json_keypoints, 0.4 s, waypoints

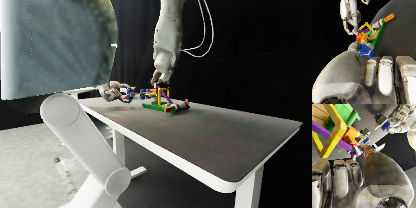R 463 38 132, -9 61 -79, -99 -15 0, 30, tips -38 -76 202, -33 -111 201, -18 -75 101, 2 -78 93, 20 -85 82. L 330 111 81, 59 -81 1, 0 -2 -100, 58, tips -53 68 199, -54 138 199, -21 77 100, 0 79 94, 18 86 83. Camera -139 -683 200, 63 75 -19, 77 -64 0
{"right": {"points": [474.1, -35.8, 226.6, 488.0, 41.5, 132.5, 438.4, 33.9, 132.3], "thumb": [-37.5, -76.0, 202.2], "index": [-33.0, -110.7, 201.0], "middle": [-17.5, -75.4, 101.5], "ring": [2.2, -77.7, 93.4], "little": [20.0, -84.8, 81.7]}, "left": {"points": [259.4, 208.0, 80.0, 329.6, 110.2, 42.5, 329.8, 111.4, 120.1], "thumb": [-53.3, 67.9, 198.8], "index": [-54.0, 137.7, 199.5], "middle": [-20.6, 77.5, 100.0], "ring": [-0.4, 79.2, 93.9], "little": [17.9, 86.0, 82.7]}}

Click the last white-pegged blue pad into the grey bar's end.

{"right": {"points": [474.2, -35.8, 226.7, 489.0, 41.7, 132.7, 437.6, 33.8, 132.5], "thumb": [-37.4, -76.3, 202.2], "index": [-32.9, -110.3, 200.8], "ring": [2.3, -77.5, 93.5]}, "left": {"points": [259.7, 204.9, 77.6, 330.7, 108.1, 61.4, 331.4, 108.9, 95.7], "index": [-53.9, 137.6, 199.5]}}
